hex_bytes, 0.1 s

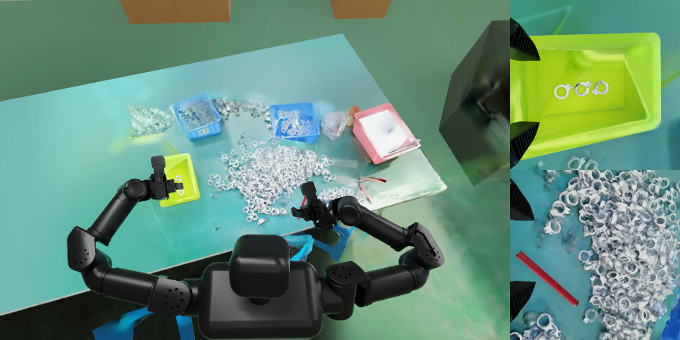R 180 1153 465, -21 85 49, 92 1 39, 65. L -399 1153 560, -7 91 40, 98 0 18, 66. Camera 1307, -2 87 49, 100 2 0

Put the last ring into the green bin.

done
